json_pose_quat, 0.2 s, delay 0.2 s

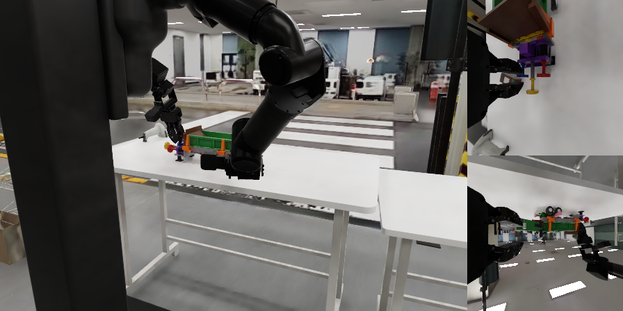R 304 -238 134, 94 35 1, 0 -2 100, 41. L 528 167 73, 34 -3 -94, 8 100 -1, 21. Camera -728 -628 412, 89 37 -27, 39 -92 0
{"right": {"position": [0.304, -0.238, 0.134], "rotation": [0.397, 0.407, 0.575, 0.588], "gripper": 0.041}, "left": {"position": [0.528, 0.167, 0.073], "rotation": [0.172, 0.038, 0.984, -0.009], "gripper": 0.021}}

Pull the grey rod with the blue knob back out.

{"right": {"gripper": 0.042}, "left": {"position": [0.531, 0.210, 0.072], "rotation": [0.172, 0.037, 0.984, -0.005]}}
